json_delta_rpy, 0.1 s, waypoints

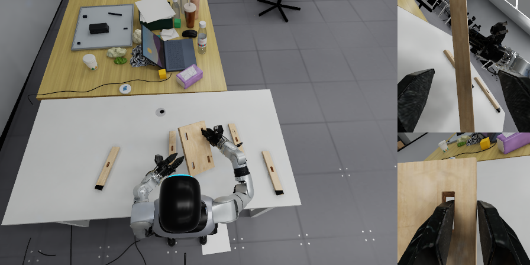R 390 -95 166, 76 60 -26, 48 -78 -40, 21. L 260 29 165, 68 -73 0, -51 -48 71, 65. Camera -103 -40 1097, 46 -2 -89, -4 -100 1

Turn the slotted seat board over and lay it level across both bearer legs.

{"right": {"position": {"x": 1.0, "y": -0.1, "z": 2.6}, "rotation": {"roll": 0.6, "pitch": -0.9, "yaw": 0.1}, "grip": 0.00}, "left": {"position": {"x": -0.7, "y": 0.5, "z": 0.5}, "rotation": {"roll": 0.3, "pitch": 0.4, "yaw": 0.1}, "grip": 0.79}}
